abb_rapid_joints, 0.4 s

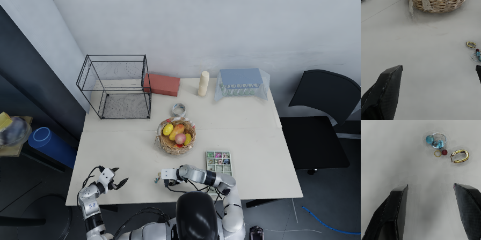R joints -72 -19 56 -4 37 66 30, 232 94 49, -2 57 -82, 100 1 -3, 39. L joints 12 75 30 13 -48 12 -71, 249 304 144, 61 -61 -50, -70 -71 1, 63. Camera 23 56 1056, 48 -3 -88, -4 -100 1
T_ROB_R: MoveAbsJ [-71.9,-19.3,55.6,-3.8,36.9,65.8,30.4], vmax, fine, tool0;
T_ROB_R: g_MoveTo 39.5;
T_ROB_L: MoveAbsJ [12.4,75.3,29.7,13.4,-48.3,11.6,-70.7], vmax, fine, tool0;
T_ROB_L: g_MoveTo 63.2;

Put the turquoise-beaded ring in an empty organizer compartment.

T_ROB_R: MoveAbsJ [-77.5,-11.8,58.6,8.7,34.0,60.1,34.3], vmax, fine, tool0;
T_ROB_R: g_MoveTo 41.0;
T_ROB_L: g_MoveTo 63.9;
